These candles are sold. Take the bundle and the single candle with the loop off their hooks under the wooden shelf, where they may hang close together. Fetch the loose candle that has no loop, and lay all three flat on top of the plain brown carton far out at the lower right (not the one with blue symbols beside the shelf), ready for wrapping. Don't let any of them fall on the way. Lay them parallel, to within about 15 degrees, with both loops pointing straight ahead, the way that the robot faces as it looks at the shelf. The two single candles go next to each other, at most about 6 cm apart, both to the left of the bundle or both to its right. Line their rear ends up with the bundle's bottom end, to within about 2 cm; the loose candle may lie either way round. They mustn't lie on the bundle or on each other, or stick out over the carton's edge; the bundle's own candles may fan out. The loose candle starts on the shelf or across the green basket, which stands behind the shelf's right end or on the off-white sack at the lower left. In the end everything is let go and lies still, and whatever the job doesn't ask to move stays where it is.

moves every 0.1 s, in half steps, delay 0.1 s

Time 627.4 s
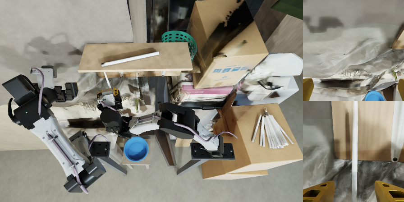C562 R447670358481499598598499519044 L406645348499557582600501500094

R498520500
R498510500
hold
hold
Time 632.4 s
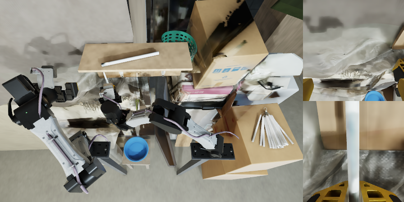C562 R443681372481499598598501519009 L406645348499557582600501500094

R506504443
R504506427
R512508404498500496500
R520508389499498494500
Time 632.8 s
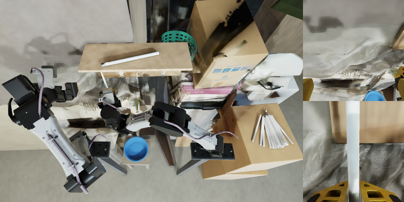C562 R443681364479499598598501521009 L406645348499557582600501500094

R549512396498490486500
R576522409497484476500
R603528444496482468500
R613528467494480468500
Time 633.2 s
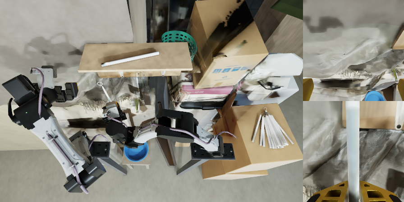C562 R451683347472503596596493528009 L406645348499557582600501500094

R623536484492478465500
R630548496490476463500
R638560507486480461500
R645570520483484460500
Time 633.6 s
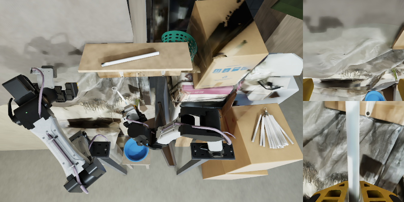C562 R473686344463513592589476539009 L406645348499557582600501500094

R647574522481490460500
R645578522479492460500
R645582520477498460500
R645586520476500460500
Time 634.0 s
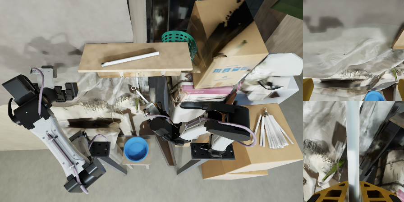C562 R499696349465530589582463544009 L406645348499557582600501500094

R647588516474504461500
R648590514470508461500
R650588508465514460500
R650584506462518462500
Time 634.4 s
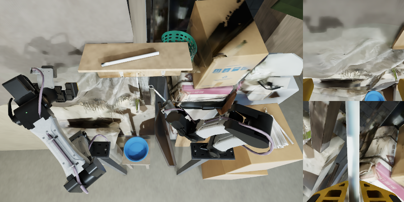C562 R526708353480548585577453544009 L406645348499557582600501500094

R651576501458522464500
R651570499454524467500
R644558494453526471500
R636548491449526475500
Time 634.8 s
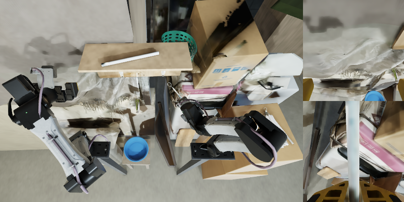C562 R553718355507568573576449540009 L406645348499557582600501500094

R624530494452526483500
R613512506457526491500
R615508503455524497500
R619510499454522501500
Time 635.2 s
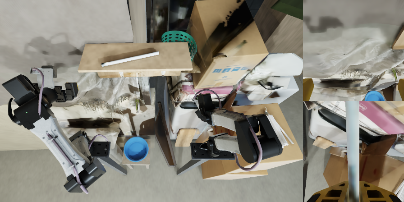C562 R578722354528583549581452534009 L406645348499557582600501500094

R622510493457520509500
R625512486459520513500
R630520476462518518500
R634528471464516524500
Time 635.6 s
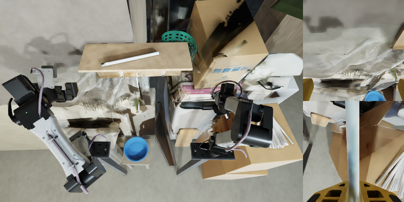C562 R602722352533592522589462524009 L406645348499557582600501500094

R634542457471514529500
R631554447477512531500
R618570435482508534500
R608582426486506536500
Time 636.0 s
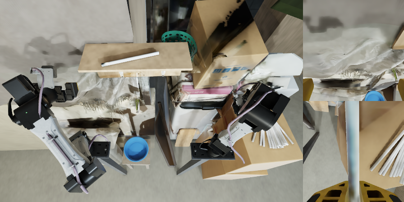C562 R628727345523597505596476511009 L406645348499557582600501500094

R590598420492504535500
R577608415498502534500
R548616426499500530500
R530616442503496526500
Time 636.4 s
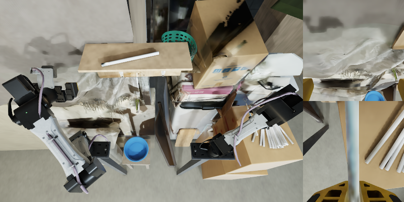C562 R646741330508600498600492502009 L406645348499557582600501500094

R507612469504494518500
R493610489504492514500
R481602496501492512500
R479596496501494510500
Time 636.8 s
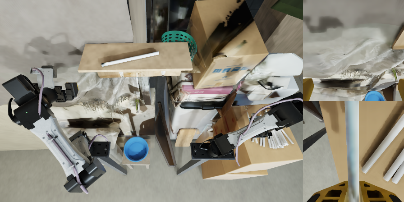C562 R650757325502600499600498501009 L406645348499557582600501500094

R479576494501496510500
R479560494499498510500
R481544494499498508500
R483538494501498508500
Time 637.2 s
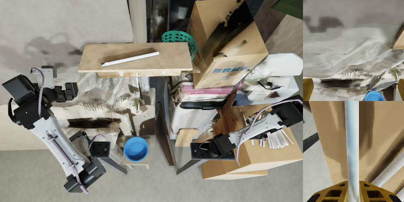C562 R650766325501600500600499503009 L406645348499557582600501500094

R481532494499498508500
R479530494499498508500
R481528494499498508500
R479526492499498508500
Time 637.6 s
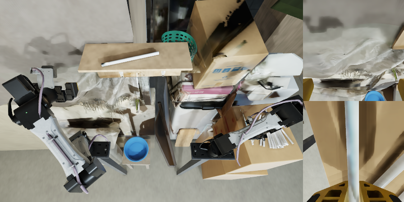C562 R650767325502600500600498503009 L406645348499557582600501500094

R479526492499498508500
R479526492499498508500
R481522494501498508500
R490512497
R498504498
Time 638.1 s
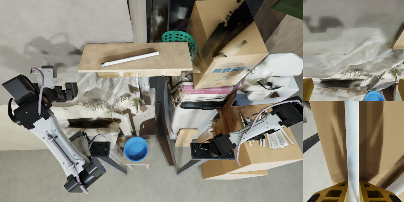C562 R648769324498600499600502504009 L406645348499557582600501500094

hold
hold
hold
hold
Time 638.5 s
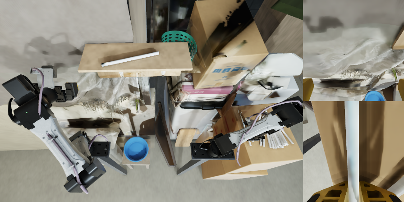C562 R648770324498600500600502504009 L406645348499557582600501500094

R506500499
R510498499
R526496497498500498500
R542494497
R560494495
R576494496499502490500
